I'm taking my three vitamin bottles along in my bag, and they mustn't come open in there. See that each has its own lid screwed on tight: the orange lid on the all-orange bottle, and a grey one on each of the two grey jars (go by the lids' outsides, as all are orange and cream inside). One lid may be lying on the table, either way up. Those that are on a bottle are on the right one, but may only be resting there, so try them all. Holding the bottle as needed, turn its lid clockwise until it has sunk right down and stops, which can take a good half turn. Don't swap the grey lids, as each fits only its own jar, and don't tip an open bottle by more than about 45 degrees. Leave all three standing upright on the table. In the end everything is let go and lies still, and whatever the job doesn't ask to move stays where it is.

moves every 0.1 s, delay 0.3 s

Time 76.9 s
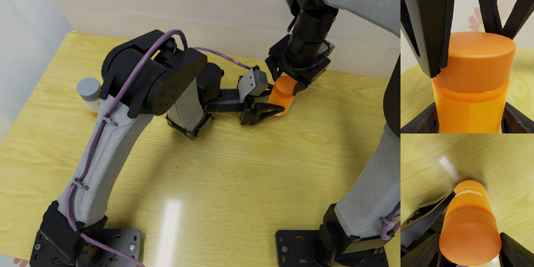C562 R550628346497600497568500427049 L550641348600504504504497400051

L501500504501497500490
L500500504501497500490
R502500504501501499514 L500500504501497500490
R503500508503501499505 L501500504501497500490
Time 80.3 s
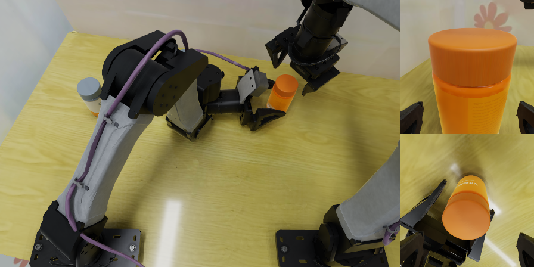C562 R550620345495600507560509421081 L549642348599505509509498400080

R504480486507500500500 L456469494497494500500
R504482486507500500500 L464467493499496499500
R504484486506500500500 L477465494502499497500
R504486486506499500500 L484465494503500496500
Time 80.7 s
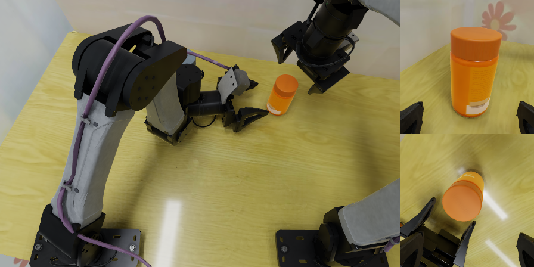C562 R551614341494599515560515421081 L536638347598509518518494402080

R504487489505499500500 L490468495503501496500
R504489490505499500500 L493470495503502496500
R502491494504499500500 L496476496502503497500
R501493496503499500500 L498483496501503498500
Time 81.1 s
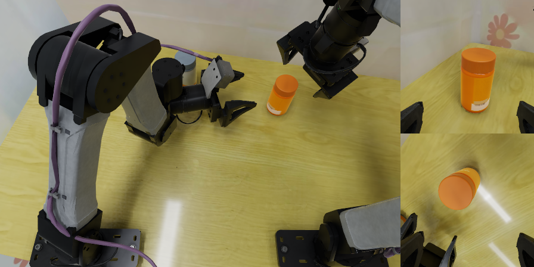C562 R552611337493598519559520422081 L529629347597507523524497403080

R500493499503499500500 L498490495499504498500
R500494499503499500500 L498493495498504499500
R500494499503499500500 L498494495498504499500
R500494499503499499500 L498494495498503499500
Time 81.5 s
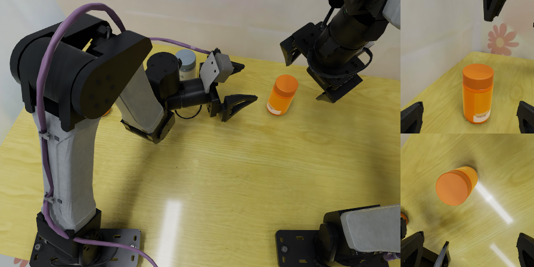C562 R552609335493597521559521422081 L529623347597504524524501403080

R500494500503499500500 L498494496498503499500
R500494500503499500500 L498494496498503499500
R501494500503499499500 L498494495498504499500
R500494500503499499500 L498494495498504499500
R500494500503499499500 L498494495498504499500
R501494500503499500500 L498494495498503499500
R501494500503499499500 L498494495498503499500
R501494500503499499500 L498494496499503499500
R500494500503499500500 L498495496498503499500
R501494500503499500500 L498495496498503499500
R501494500503499499500 L498496496498503499500
R500494500503499499500 L498496496498503499500
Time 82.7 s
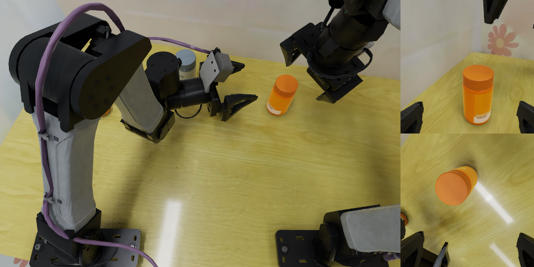C562 R552609335493598521559521422081 L529622347597503524524501403080

R500494500503499499500 L498496496498503499500
R501494500503499499500 L498495496498503499500
R501494500503499499500 L498496496498503499500
R501494500503499499500 L499496496
R501494500503499499500 L499496496
R501494500503499499500 L499496496
R501494500503499499500 L499496496
R501494500 L499496497
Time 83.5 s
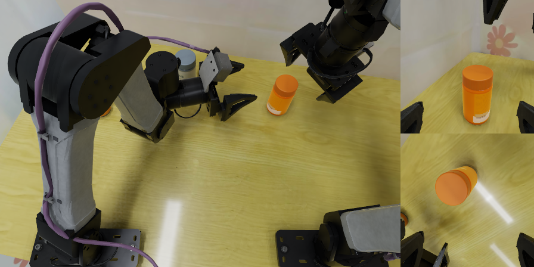C562 R552609335493597521559521422081 L528622347597503523523500403080

R502495500 L499496497
R501496500 L499497497
R501496500 L499498498
R501496500 L499499498
R501496500 L499499498
